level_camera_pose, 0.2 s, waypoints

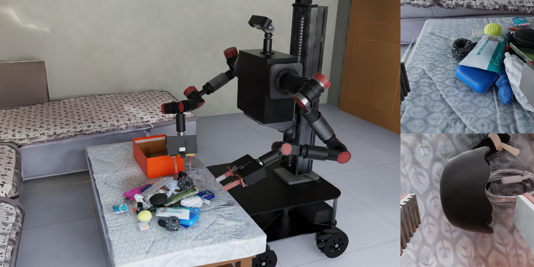R -81 800 1699, 5 93 -37, -99 0 -13, 59. L 86 713 1388, -88 36 -31, -33 2 94, 70. Camera 869, 0 34 94, 100 0 0
R480700675505593463401500487059 L522678597412536469467502594070

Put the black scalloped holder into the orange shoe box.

R480702674505593463401500487058
